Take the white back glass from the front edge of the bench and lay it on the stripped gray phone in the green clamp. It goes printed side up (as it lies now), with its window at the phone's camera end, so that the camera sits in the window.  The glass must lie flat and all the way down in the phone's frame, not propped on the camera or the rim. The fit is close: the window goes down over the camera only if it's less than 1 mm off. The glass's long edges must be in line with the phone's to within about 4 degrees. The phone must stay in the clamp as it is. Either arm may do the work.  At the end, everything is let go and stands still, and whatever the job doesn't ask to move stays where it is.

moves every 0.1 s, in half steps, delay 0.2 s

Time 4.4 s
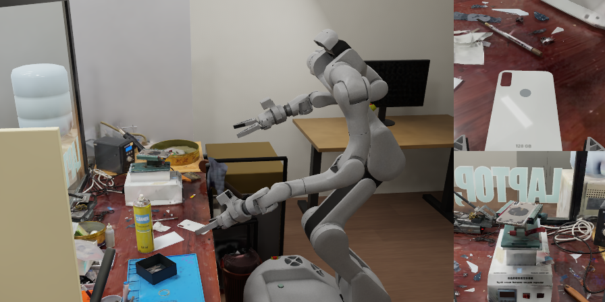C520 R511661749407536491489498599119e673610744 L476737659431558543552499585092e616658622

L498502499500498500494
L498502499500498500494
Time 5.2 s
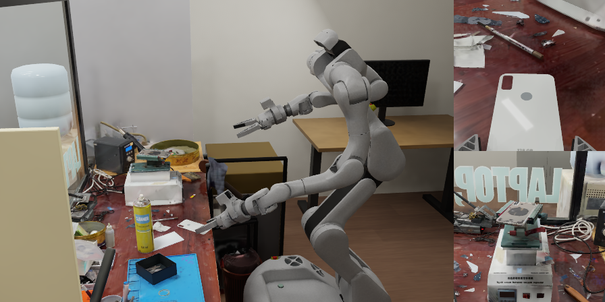C520 R511661749407536491489498599119e673610744 L475737660430557543552500585072e615658622

L502506497
L501504496
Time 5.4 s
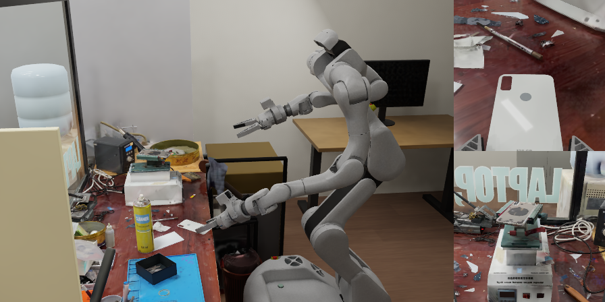C520 R511661749407536491489498599119e673610744 L474736660430557543552500585068e615658622

L502504494
L502506494
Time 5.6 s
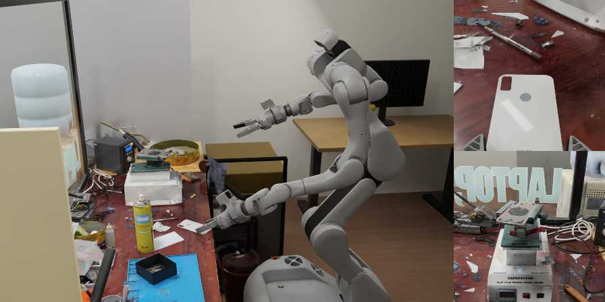C520 R511661749407536491489498599119e673610744 L474736660430557543552500585065e615658622

L502506497
L502504497498498499495
L502504494498498499495
L502506494498498499494
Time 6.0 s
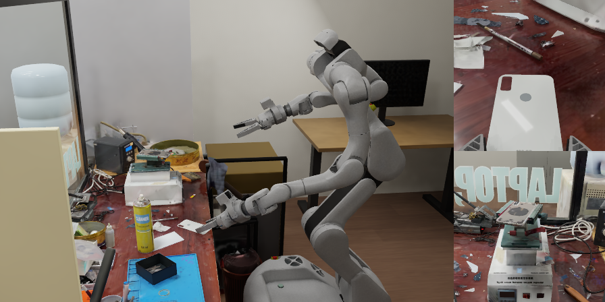C520 R511661749407536491489498599119e673610744 L474736660430557543552500585064e615658622

L502506494500500500494
L502506494500500500495
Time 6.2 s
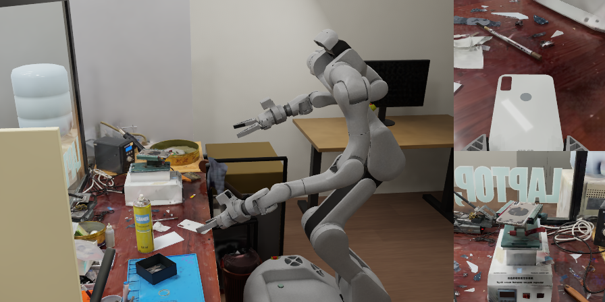C520 R511661749407536491489498599119e673610744 L475736660430557543552500585061e615658623

L502506494498498499495
L502506494500498497507
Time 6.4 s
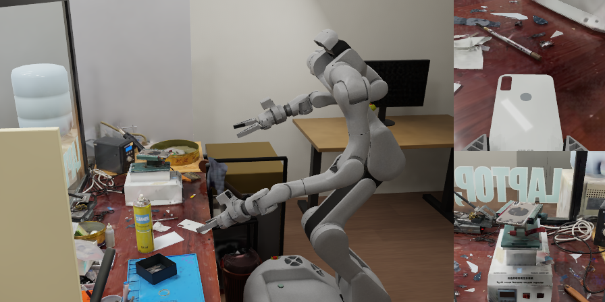C520 R511661749407536491489498599119e673610744 L475736660430557543552500585060e615658622

L501506493
L502506494
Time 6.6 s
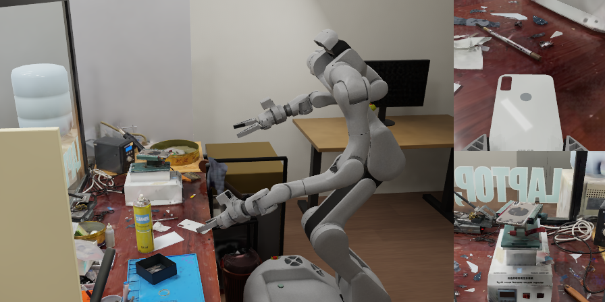C520 R511661749407536491489498599119e673610744 L475736660430557543552500585060e615658622

L502506494
L504506495
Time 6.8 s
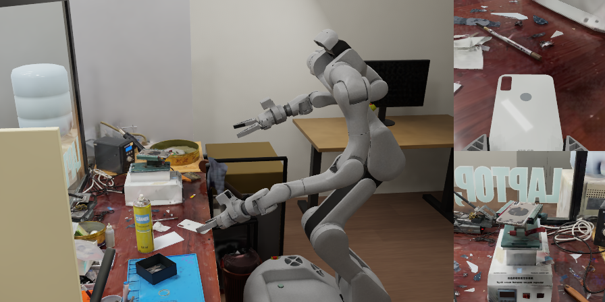C520 R511661749407536491489498599119e673610744 L474736660430557543552500585060e615658622

L504506495
L502506494
L502506494
L502496494
L504488495
L500464500
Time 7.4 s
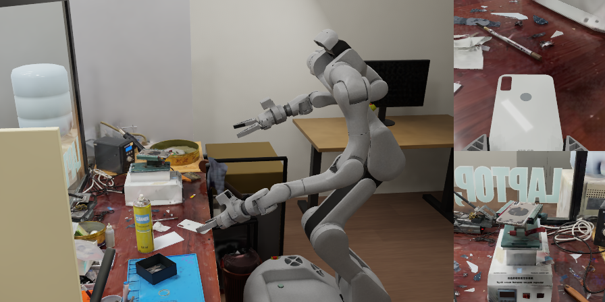C520 R511661749407536491489498599119e673610744 L474736660430557543552500585060e615658622

L496444505
L488420519500496503500
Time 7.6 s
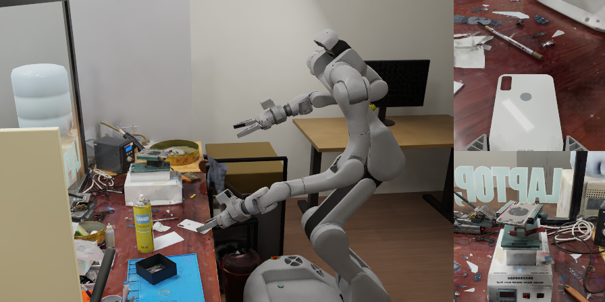C520 R511661749407536491489498599119e673610744 L475735659430558543552499585060e616658623

L484408531
L478396541502494501500
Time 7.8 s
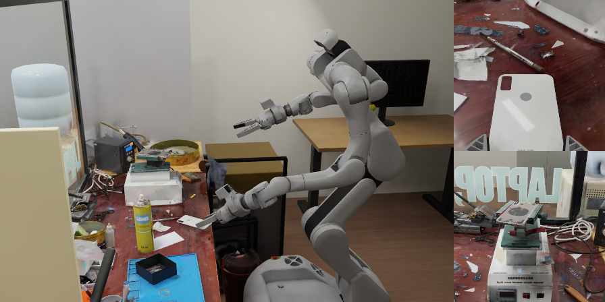C520 R511661749407536491489498599119e673610744 L474729660430558542552500586060e617658623

L476390544500492500500
L472386546502492501500
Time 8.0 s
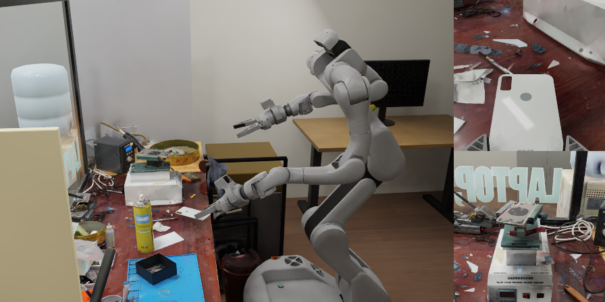C520 R511661749407536491489498599119e673610744 L473720664429558541550500586060e617659626

L470388542503492502500
L468386544502492501500
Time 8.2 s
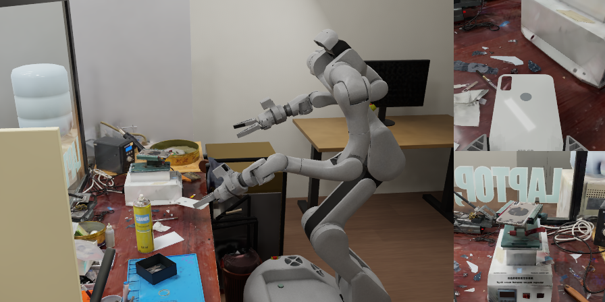C520 R511661749407536491489498599119e673610744 L471710669429558539548500588060e615659629

L467382545502492501500
L464386546502492504500
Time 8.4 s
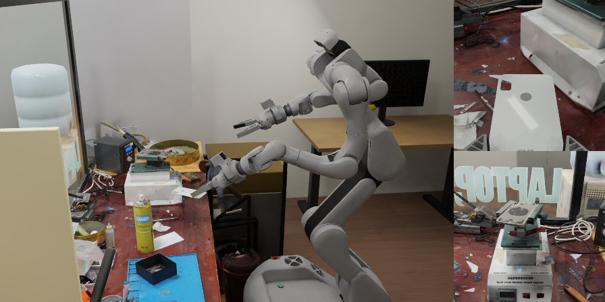C520 R511661749407536491489498599119e673610744 L468699673428558537546500589060e610659632

L462392549502492504500
L458422551502492501500
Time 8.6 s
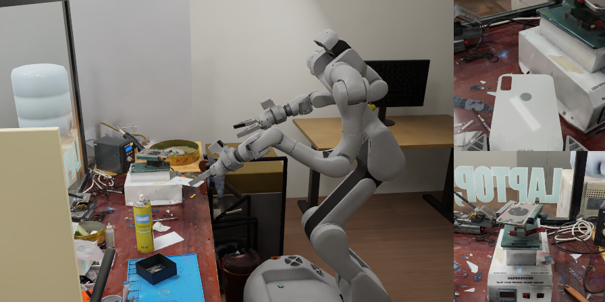C520 R511661749407536491489498599119e673610744 L466689678427559536544500590060e603659635

L454446553502490501500
L459466552502492501500e459484562
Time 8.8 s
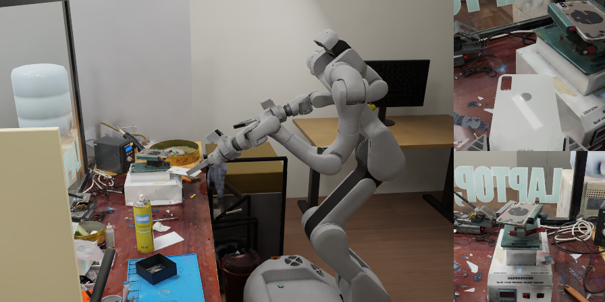C520 R511661749407536491489498599119e673610744 L462680683426558534542500591060e596658638

L461478556503492502500
L458488561502492501500
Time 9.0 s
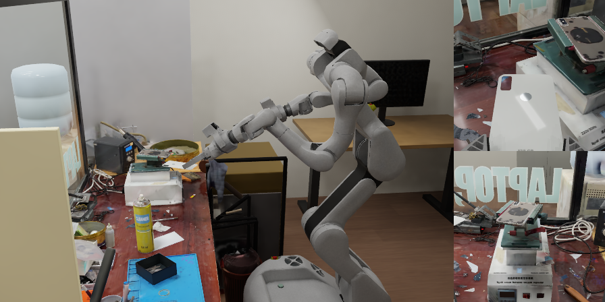C520 R511661749407536491489498599119e673610744 L458676688425558531539500592060e591657644

L454492568502494501500
L468490544
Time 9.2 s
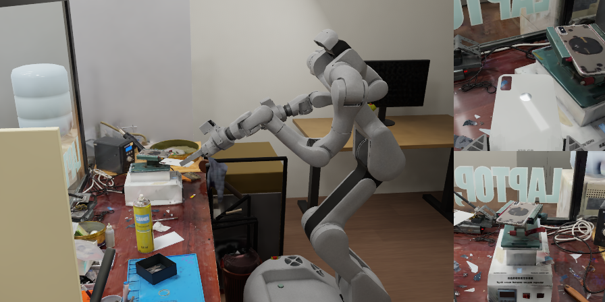C520 R511661749407536491489498599119e673610744 L455675693424558529536500593060e588655650

L470490545503496502500
L463492555500492503500
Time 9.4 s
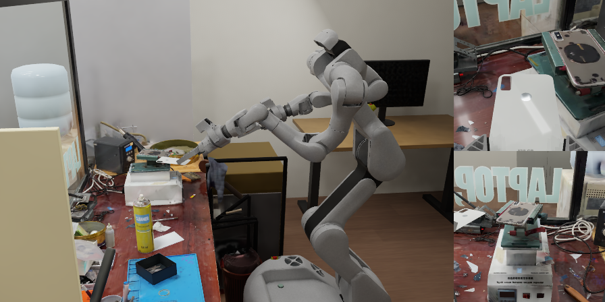C520 R511661749407536491489498599119e673610744 L451675699424558528534500594060e586653656

L458492571503492502500e454480507
L467492545
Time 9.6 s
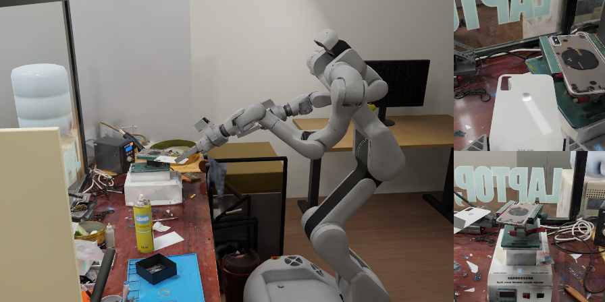C520 R511661749407536491489498599119e673610744 L448675703423558526532500595060e584651659

L466494534499494502500
L459494552499492502500
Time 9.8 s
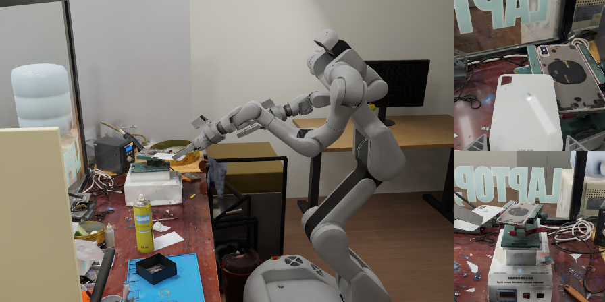C520 R511661749407536491489498599119e673610744 L444675710422557525530499596060e581649660

L455490561500494503500
L462488542
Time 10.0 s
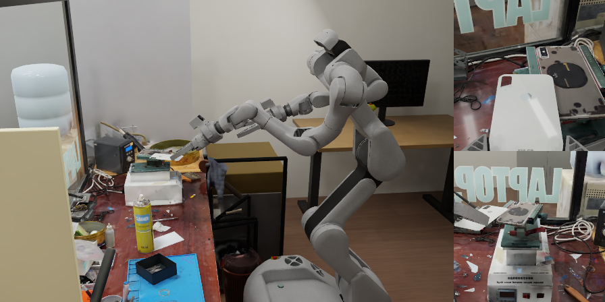C520 R511661749407536491489498599119e673610744 L442676713422558522527500596060e577648660

L469486534500496503500
L472488536502494501500
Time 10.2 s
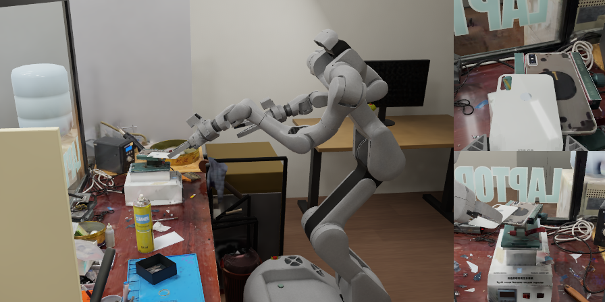C520 R511661749407536491489498599119e673610744 L438676719421558521525500597060e572645660

L471488533
L475488526500496503500
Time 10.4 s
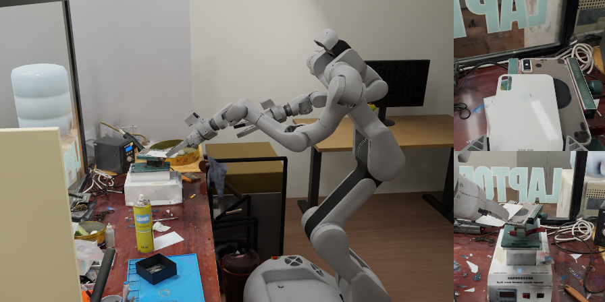C520 R511661749407536491489498599119e673610744 L435676722421558519524500597060e568643659

L480490522
L485490519
